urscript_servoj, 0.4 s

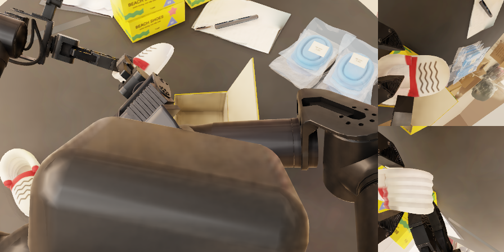R joints -75 -3 106 -99 57 49 60, 490 206 193, 75 35 -56, 13 76 64, 69. L joints -36 42 -13 -73 25 60 -80, 512 264 169, 19 -88 -43, -60 -45 66, 41. Camera 20 -37 833, 49 13 -86, 26 -97 0
servoj([-1.3150, -0.0609, 1.8460, -1.7248, 0.9862, 0.8568, 1.0466]) # right
rq_move(83) # right
servoj([-0.6363, 0.7262, -0.2183, -1.2718, 0.4350, 1.0437, -1.3932]) # left
rq_move(154) # left

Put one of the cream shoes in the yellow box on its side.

servoj([-1.3493, -0.1249, 1.7895, -1.7888, 0.9448, 0.7060, 1.1259]) # right
rq_move(122) # right
servoj([-0.6478, 0.9029, -0.3017, -1.2117, 0.3714, 0.7521, -1.6632]) # left
rq_move(152) # left
